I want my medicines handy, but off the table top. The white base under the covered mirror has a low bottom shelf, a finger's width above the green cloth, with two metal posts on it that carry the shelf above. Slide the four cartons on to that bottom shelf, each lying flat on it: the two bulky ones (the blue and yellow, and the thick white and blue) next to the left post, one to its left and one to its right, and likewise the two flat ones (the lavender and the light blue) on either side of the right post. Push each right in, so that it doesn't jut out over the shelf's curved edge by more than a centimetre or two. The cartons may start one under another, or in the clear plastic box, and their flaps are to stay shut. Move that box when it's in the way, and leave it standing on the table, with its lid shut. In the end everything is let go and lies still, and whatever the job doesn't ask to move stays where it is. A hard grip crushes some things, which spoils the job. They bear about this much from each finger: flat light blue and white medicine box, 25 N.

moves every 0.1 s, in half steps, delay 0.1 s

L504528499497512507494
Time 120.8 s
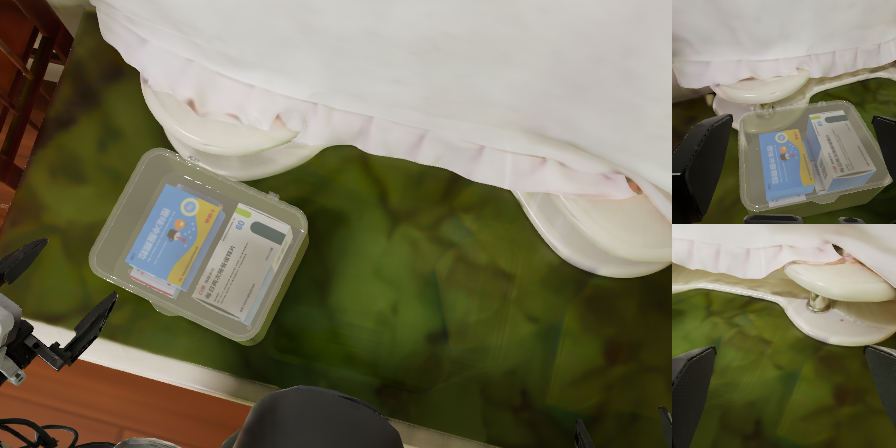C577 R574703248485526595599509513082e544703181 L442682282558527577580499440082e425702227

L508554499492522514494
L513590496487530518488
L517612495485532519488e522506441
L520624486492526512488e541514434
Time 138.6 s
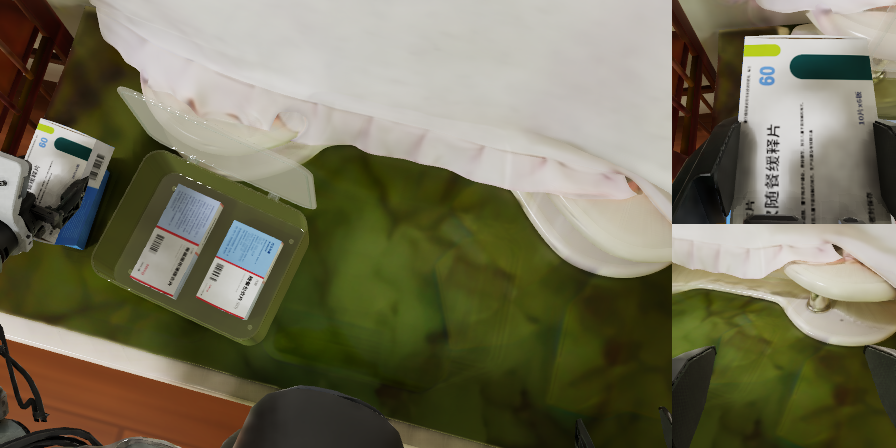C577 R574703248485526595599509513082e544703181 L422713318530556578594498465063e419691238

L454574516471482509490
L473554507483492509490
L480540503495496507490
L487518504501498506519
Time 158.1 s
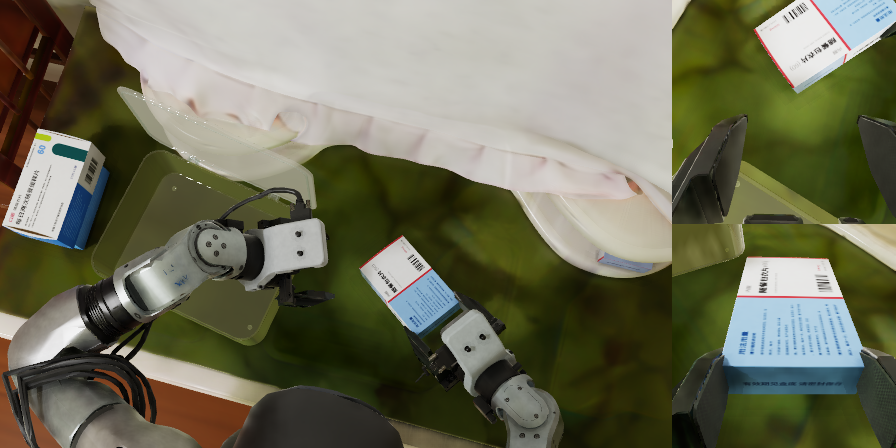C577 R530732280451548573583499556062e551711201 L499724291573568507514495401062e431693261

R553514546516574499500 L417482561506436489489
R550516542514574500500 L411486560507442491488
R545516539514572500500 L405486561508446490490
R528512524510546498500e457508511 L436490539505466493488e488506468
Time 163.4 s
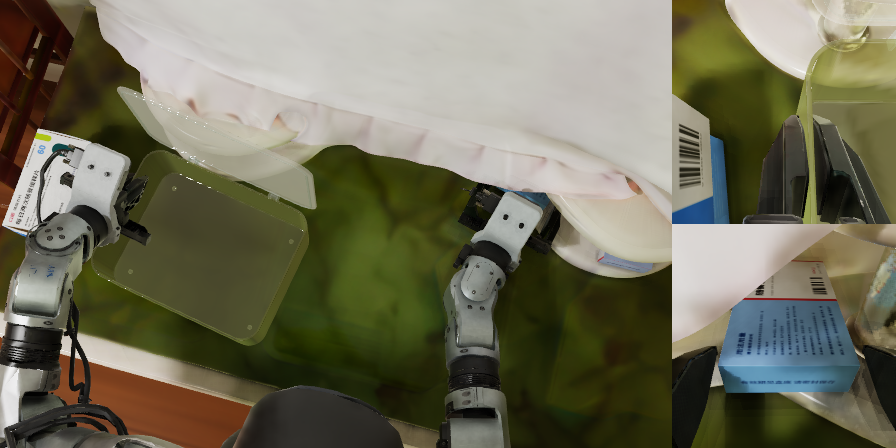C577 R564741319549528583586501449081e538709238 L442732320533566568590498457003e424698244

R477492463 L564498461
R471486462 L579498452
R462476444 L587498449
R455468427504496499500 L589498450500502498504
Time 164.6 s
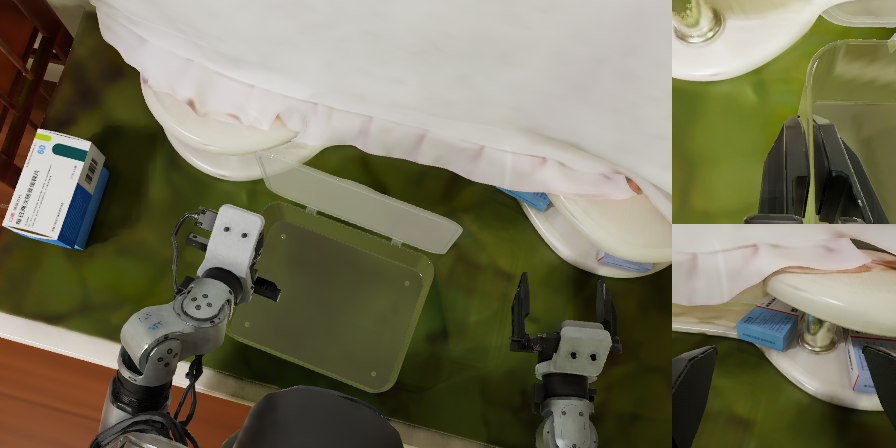C577 R568719285504512599600502496081e553708195 L480732303528566570593499464003e447717241

R567426442520468501500 L599498473500500502500e554510509
R559444451516478499500 L605500472
R537468469508490501500 L600502470497502496500
R528484483 L591500472500502500500
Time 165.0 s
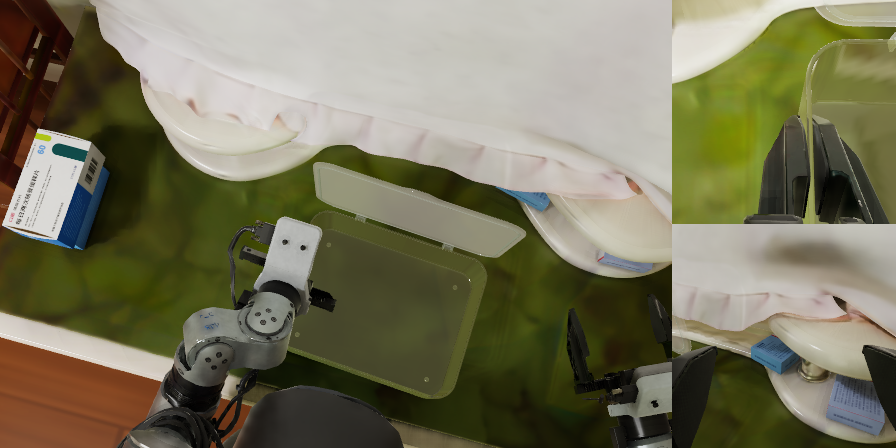C577 R576708277481501598598502519081e560702192 L495732300525566571595500467003e458720243

R519490491 L572498480
R519492493 L562498483502502500500
R517492493502506498500 L538496487502502500527
R517492493502506498500 L527496489500504500527
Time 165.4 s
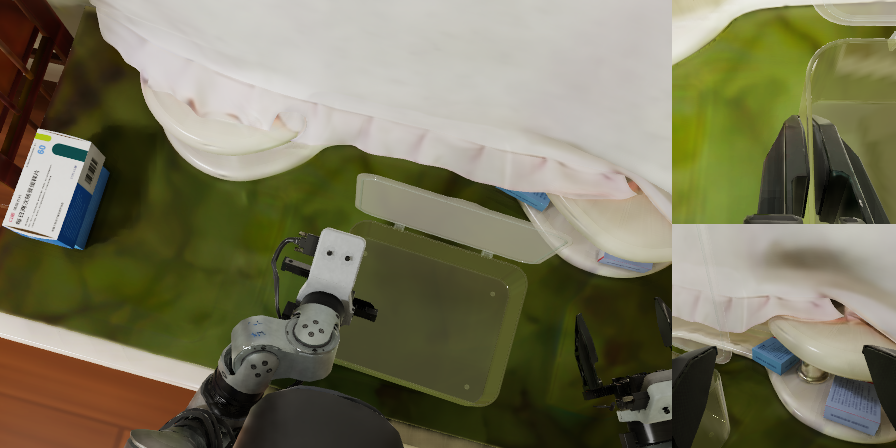C577 R577707276480500598598503520081e560701192 L505732298523566572595501469008e466720242

R513494494 L521494492499506496517
R508498497 L519494493501506496500
R504500497 L518466499513512492500
L515438507524518488500
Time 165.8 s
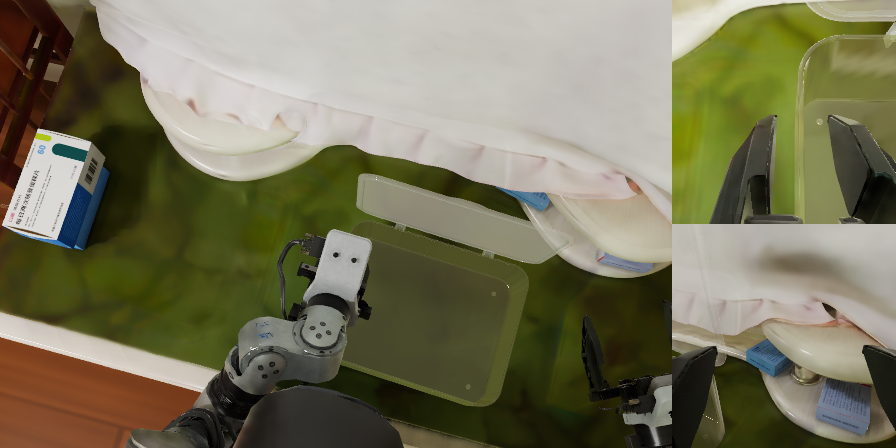C577 R579706276482500598598502518081e560701192 L506732297523566572595501469029e466720242

L494434515529516483506
L480450514525514481506
L446468517525508479510
L427474523527506479507
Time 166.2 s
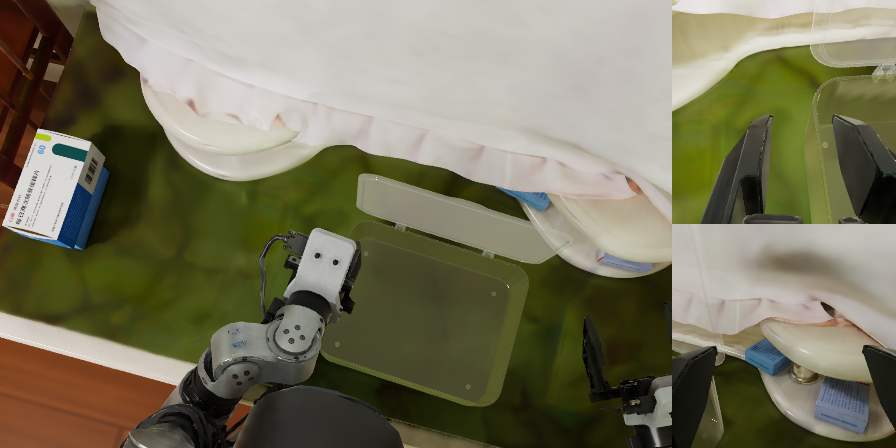C577 R579706275482500598598502518081e560701192 L502725300533553578592500462036e457719242

L396474522531504482511
L382468522533504482508
L369462515532498486517
L362460510529492489514
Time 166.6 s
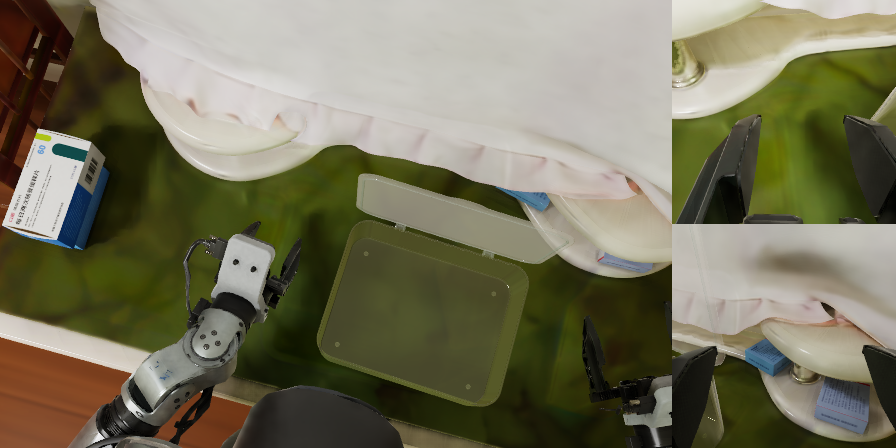C577 R579706275482500598598502518081e560701192 L482725302537541583592498460051e436712230

L356462500523486494514
L353462495522482496507
L352468489518480497517
L349472483515480495514
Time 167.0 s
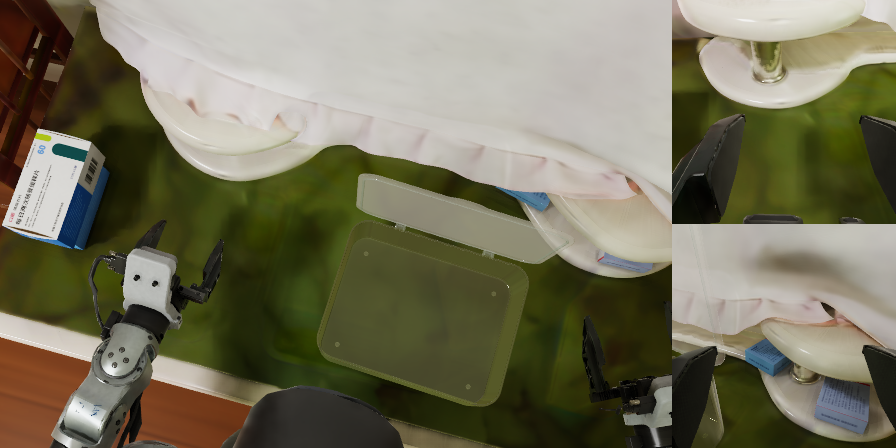C577 R579706275482500598598502518081e560701192 L457722300531531590595499468070e429702215

L359480484514482500507
L367486482513484502500
L380496486509490503500
L384504486505492503500
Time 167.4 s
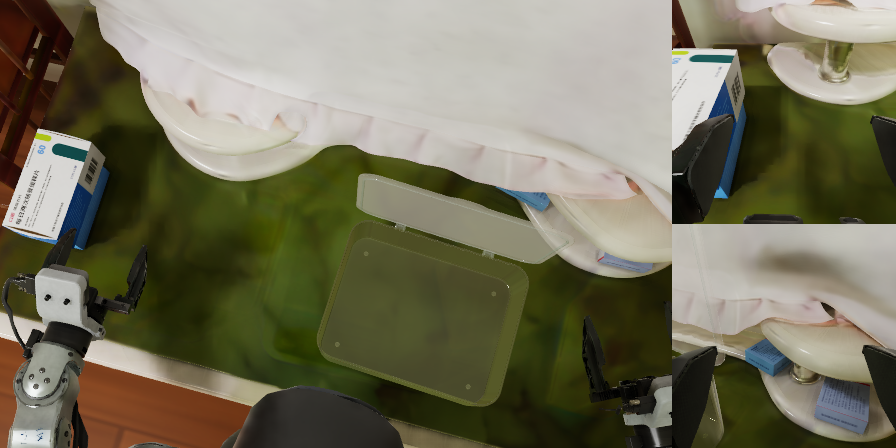C577 R579706275482500598598502518081e560701192 L434720298523525594597500476080e429698209

L389514493500496502500
L392518496500500500500
L407520500498502498500e486514547
L419520500495504497500
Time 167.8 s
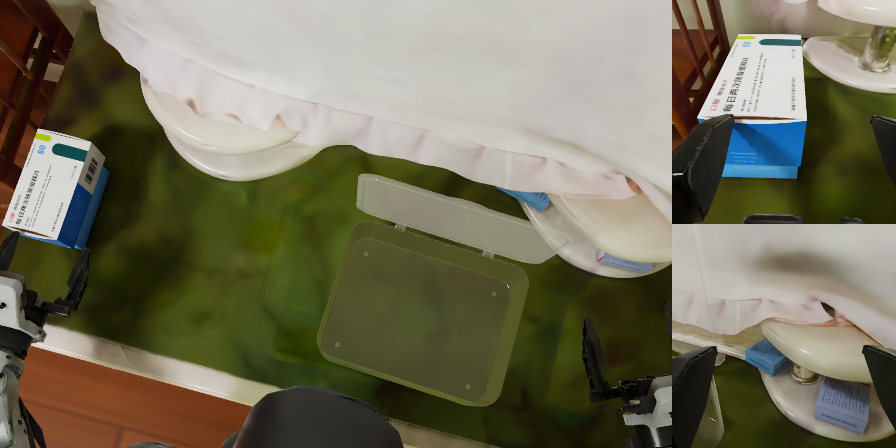C577 R579706275482500598598502518081e560701192 L417723298524524594597500476080e427699213

L449512497
L468506493
L486500490
L491496495
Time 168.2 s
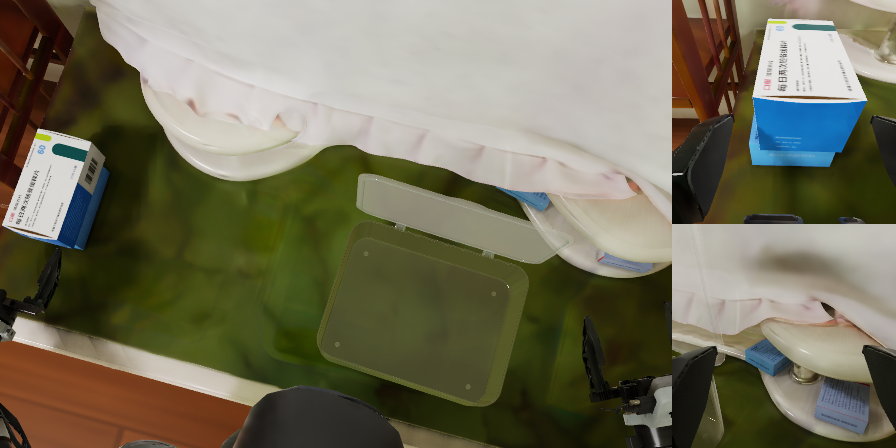C577 R579706275482500598598502518081e560701192 L409726298526525593596497474080e426700219

L493494497
L493494497
L493496497
L496496499
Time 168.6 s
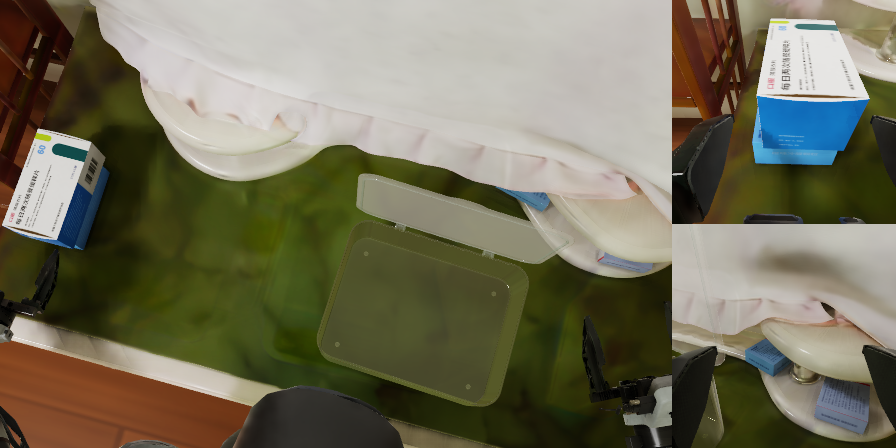C577 R579706275482500598598502518081e560701192 L409725298525525593597498474080e426700219

hold
hold
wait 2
R478488514508496501500 L510508508
R456474526515490504500 L521514519500502500500
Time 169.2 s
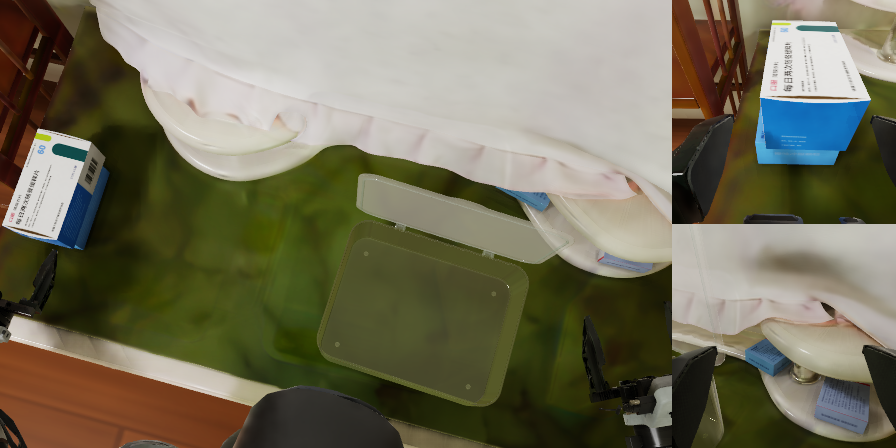C577 R579706276482499598598502518081e560701192 L408725298525525593597498474080e426700219

R421456546525484506500 L523518528
R402446555534480506500 L520518531
R398450558532480507500 L513520530
R406458553525484504500 L511518529
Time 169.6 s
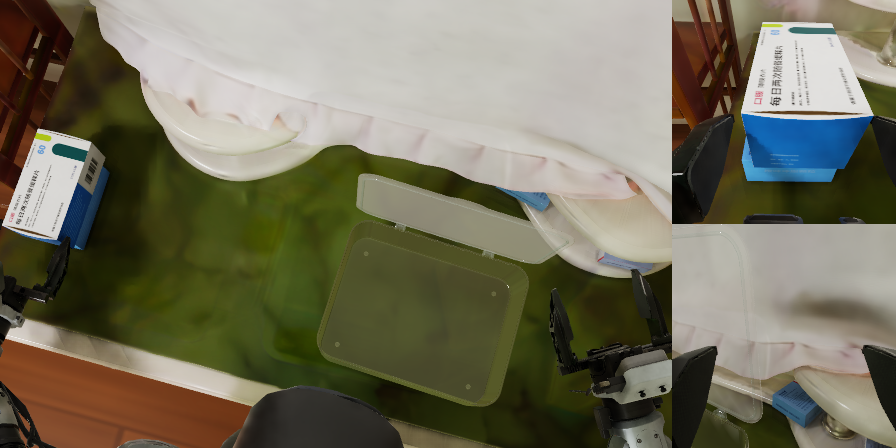C577 R567698284475482595596503526081e558705197 L412727303526524593596498473080e426702222

R424476544513490502500 L507514517498500500491
R439488537506494499500 L503508508498500500491
R463498523 L502504502500502500482
R477500510 L505502503500502500482
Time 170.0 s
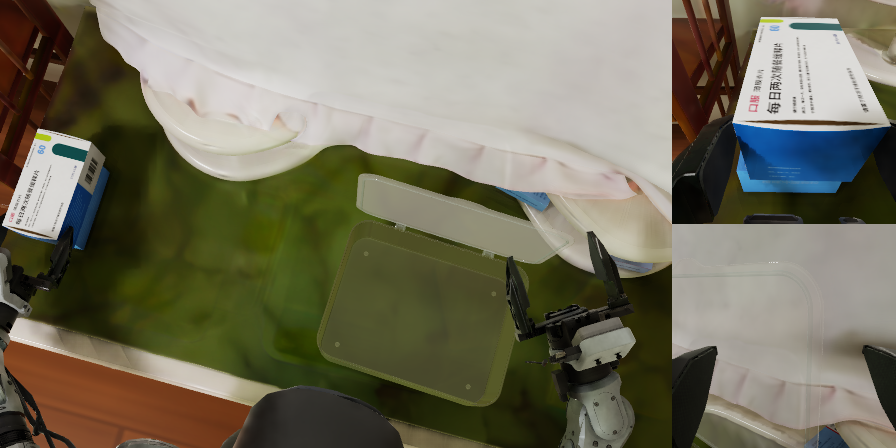C577 R556694291471474592595502531081e556709203 L412729305526525593596498474070e426703225

R487498504 L505502503500502500484
R489498504 L505502503500500500487
R490498504 L506484501500502500488
R490498502 L508464499500502500491
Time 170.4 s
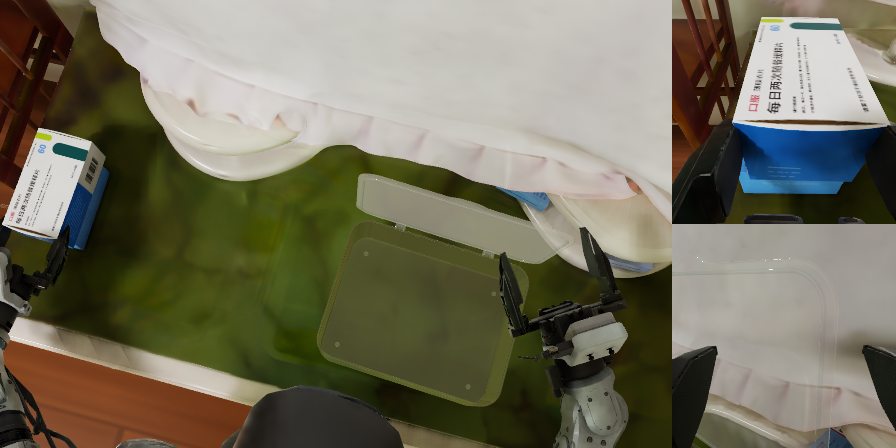C577 R554694292470475592595502531081e556709204 L412729305526525593596499474063e426703225

R494498501 L527462493504506497491
R496498501 L545466490509508494490
L574476483513512494490
L591488474513516494490
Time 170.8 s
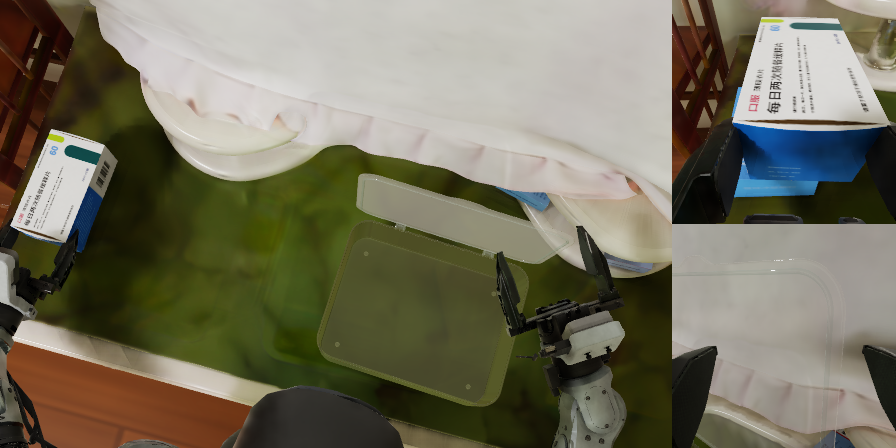C577 R554694292469474592595502532081e556709204 L418725303530526592595499470063e426701220

L590508478507512495490
L573524485502506498490e532524476
L545536492496498503490e530524487
L526540498495494507490
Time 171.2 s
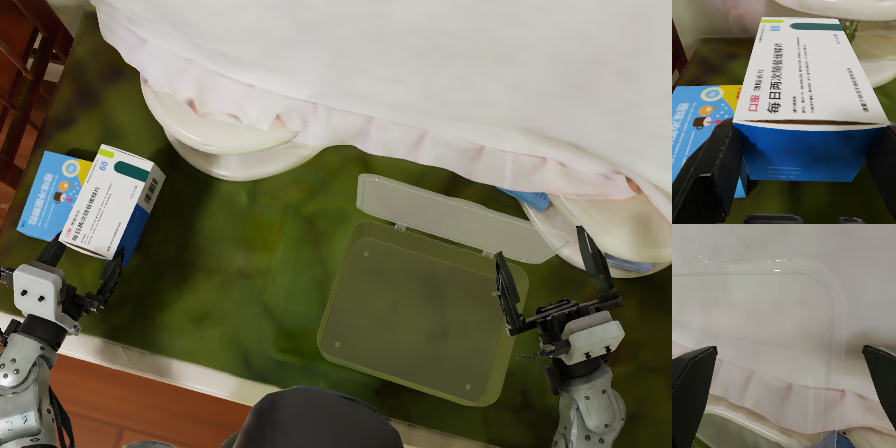C577 R554694292469474592595502532081e556709204 L431728299535523591594496465063e430704215

L510526500497496507490
L506510501
hold
hold
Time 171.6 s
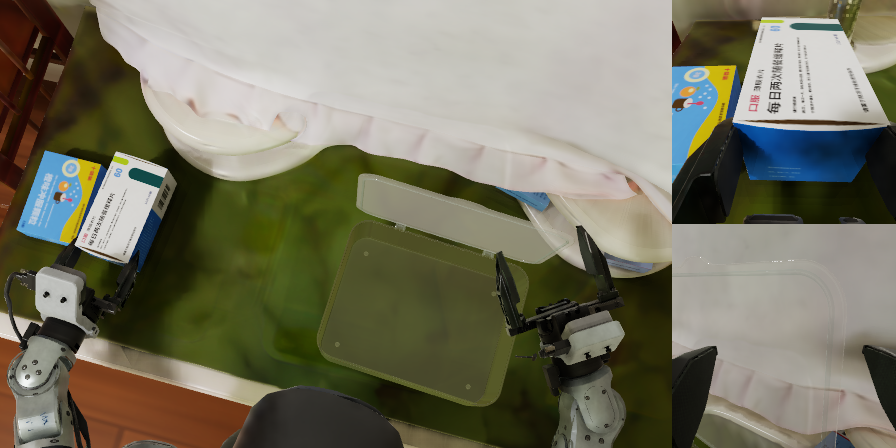C577 R554694292469474592595501532081e556709204 L433732299532526591594498467063e433706214

hold
hold
hold
hold
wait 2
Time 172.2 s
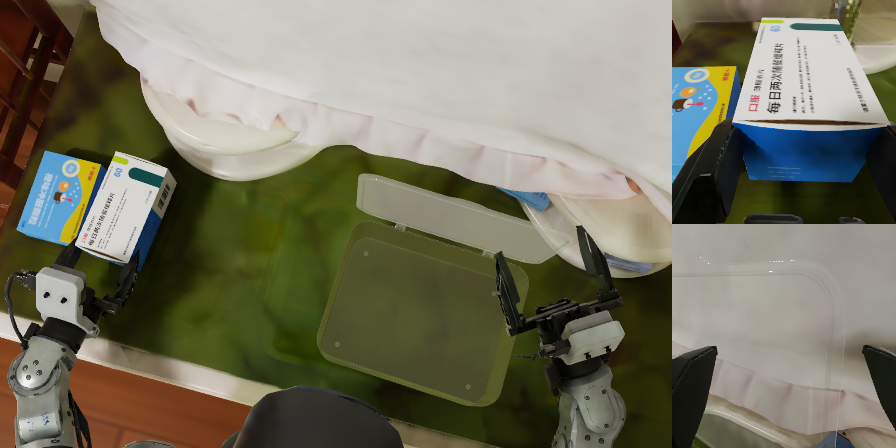C577 R554694292469474592595501532081e555709203 L433732299532526591594498467063e433707215

R478502488 L509500529
R457502473 L516502556498498498490
R451514454 L524508583
R460522444 L526516591494498501490
R465538441 L529518597494498503490
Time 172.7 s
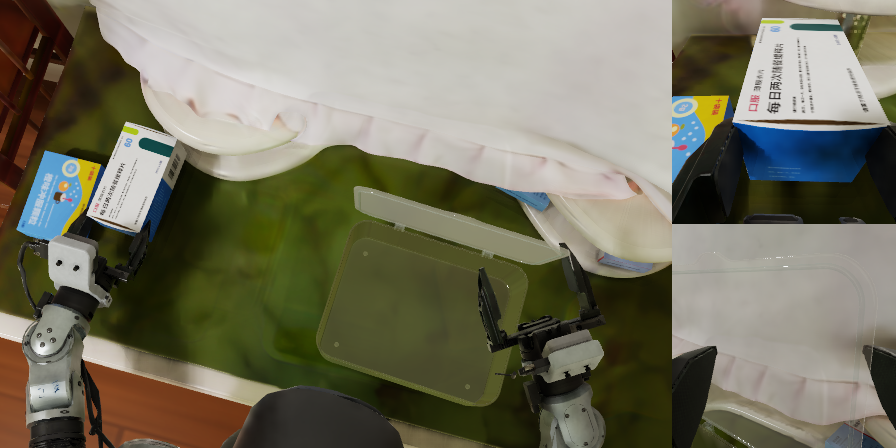C577 R548695286471474592595502531081e552709198 L437731311532523592595497468063e433709223

R472548442 L528518595492498503490
R480548457498502500500 L528518591492500503490
R491546469494508499500 L527518589492500503490
R508536488486530498500 L520518572494500503490
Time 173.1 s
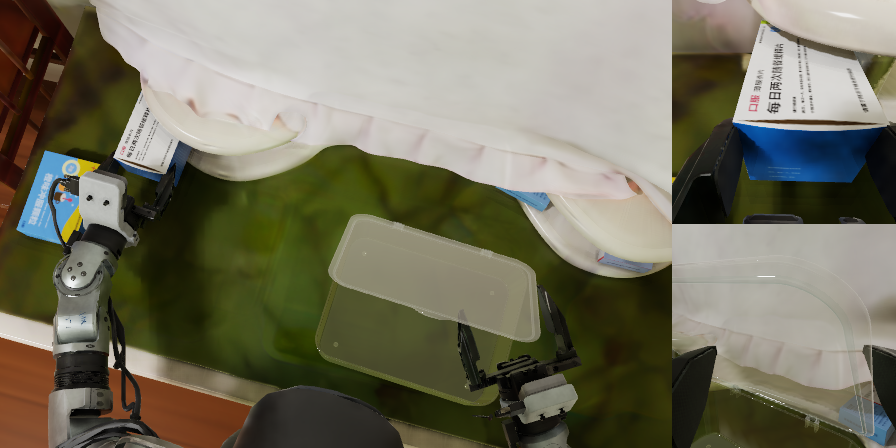C577 R545703277472474592595502530081e545709190 L444732329532524592595497468063e436712240

R524534500475548498500 L513518555494500503490
R532532507469560499500 L510512545
R538532510465566498500 L512506545
R547534504465558500500e452508504 L507504527499500504519
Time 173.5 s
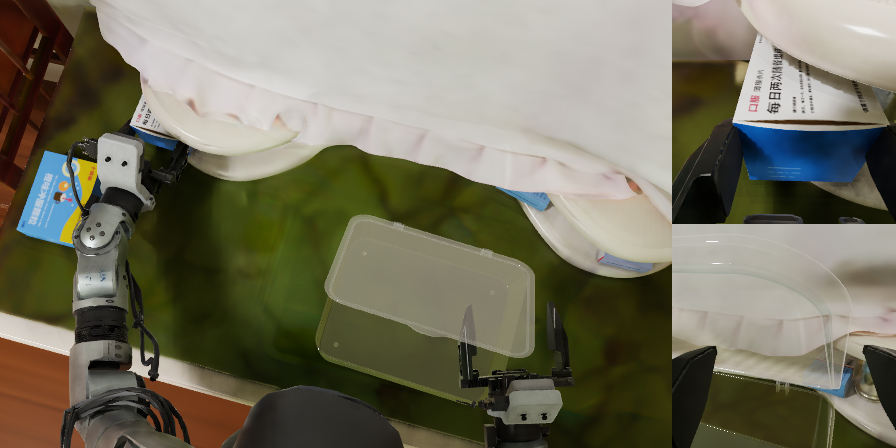C577 R550709277501488599600504500081e538709187 L447734339531526591595496468063e440711251

R557536498465550500500e468510512 L502502512499500504519
R579544488464538504500 L501500504499502504512
R597548483463530508500 L501498504
R586542481469522511500 L496496489
